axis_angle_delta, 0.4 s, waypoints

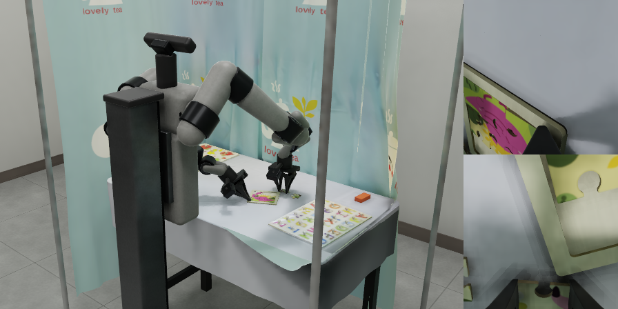R 470 -85 13, -1 0 -100, -18 98 0, 27. L 326 -35 13, 37 -55 -74, -40 63 -67, 0. Camera -1057 -1129 822, 72 61 -34, 65 -76 0

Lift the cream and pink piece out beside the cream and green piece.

right position: 0.2 0.2 0.1; rotation: 0.44 0.39 0.81 0.6; gripper: 2.3
left position: -1.2 0.9 -1.8; rotation: 0.68 0.73 -0.12 3.4
